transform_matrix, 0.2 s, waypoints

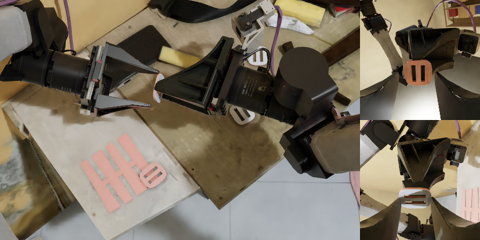R 296 75 180, 35 94 3, 23 -6 -97, 41. L 299 109 171, -11 -93 -34, 95 -20 24, 49. Camera 7 -3 708, 41 10 -91, 4 -99 -9
right matrix: 0.906 0.234 0.352 0.296 -0.348 -0.059 0.936 0.075 0.240 -0.970 0.028 0.180; gripper: 0.041
left matrix: 0.291 0.951 -0.108 0.299 0.296 -0.197 -0.935 0.109 -0.910 0.240 -0.339 0.171; gripper: 0.049

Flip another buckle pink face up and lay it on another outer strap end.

right gripper: 0.035
left matrix: 0.277 0.954 -0.119 0.299 0.288 -0.201 -0.937 0.101 -0.917 0.225 -0.330 0.174; gripper: 0.050
